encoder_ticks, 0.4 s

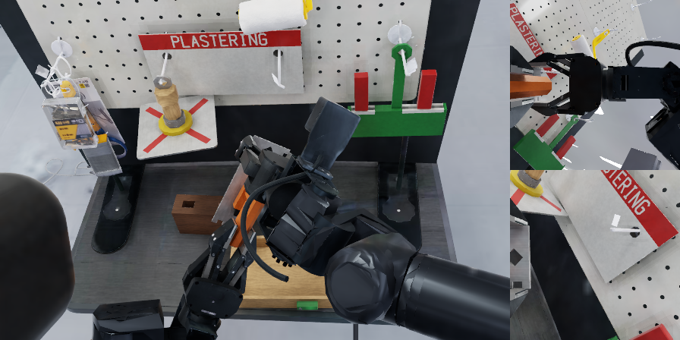R joints -41 -54 74 -121 -98 -21 -44, 510 -111 311, 87 28 -41, -1 -82 -58, 60. L joints -21 12 -65 -57 -44 -28 68, 410 -71 253, 62 -47 64, -1 -81 -59, 24. Camera 9 -202 883, 63 14 -76, 8 -99 -12
1584,1434,2893,667,935,1809,1546,60,1815,2179,1313,1404,1549,1726,2826,24

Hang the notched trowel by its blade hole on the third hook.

1584,1438,2893,670,941,1803,1541,47,1814,2179,1313,1404,1549,1726,2826,13
